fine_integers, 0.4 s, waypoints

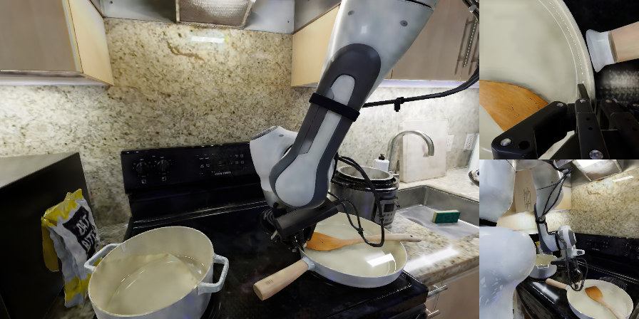R 446 30 39, -9 -29 -95, 21 93 -30, 7. Camera 99 379 424, 87 -43 -25, -45 -89 -2
44585,2984,3915,-3406,-30261,4594,727

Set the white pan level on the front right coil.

44565,2906,3270,-3296,-30571,4397,0
